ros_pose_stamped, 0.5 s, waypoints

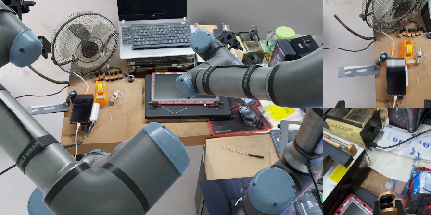R 559 -288 173, 45 -45 -77, -82 -55 -15, 22. L 374 367 413, 46 -1 -89, -1 -100 1, 88. Camera -391 25 1032, 66 -4 -75, -6 -100 0
right_pose: {position: {x: 0.5586, y: -0.2877, z: 0.1733}, orientation: {x: 0.820, y: -0.464, z: 0.323, w: 0.090}}
right_gripper: {position: 0.0220}
left_pose: {position: {x: 0.3741, y: 0.3665, z: 0.4129}, orientation: {x: 0.971, y: -0.002, z: 0.239, w: 0.007}}
left_gripper: {position: 0.0875}

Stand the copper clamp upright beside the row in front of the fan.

right_pose: {position: {x: 0.6011, y: -0.1814, z: 0.1559}, orientation: {x: 0.712, y: -0.634, z: 0.291, w: -0.080}}
right_gripper: {position: 0.0000}
left_gripper: {position: 0.0876}
